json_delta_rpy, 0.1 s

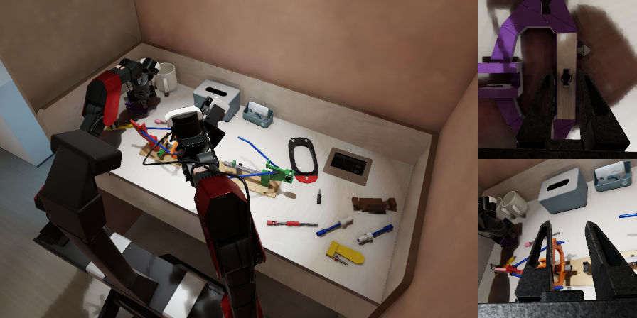R 334 -16 282, 89 38 -25, 21 -84 -50, 27. L 520 461 13, 28 42 -87, 84 -54 1, 18. Camera -192 -428 854, 57 35 -74, 52 -85 0

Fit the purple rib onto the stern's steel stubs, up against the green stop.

{"right": {"grip": 0.28}, "left": {"grip": 0.00}}
